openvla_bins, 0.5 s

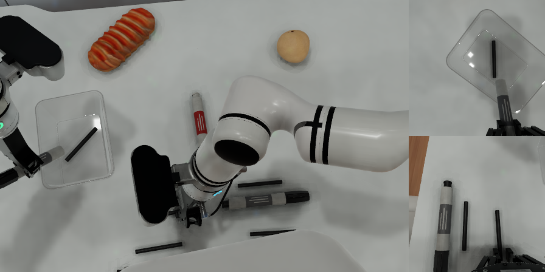R -40 121 771, -25 41 88, -21 -91 36, 15. L -271 45 700, -9 47 88, 79 57 -23, 18. Camera 774, 0 -37 -93

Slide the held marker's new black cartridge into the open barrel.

128 129 129 128 128 128 0 139 143 114 168 174 133 0
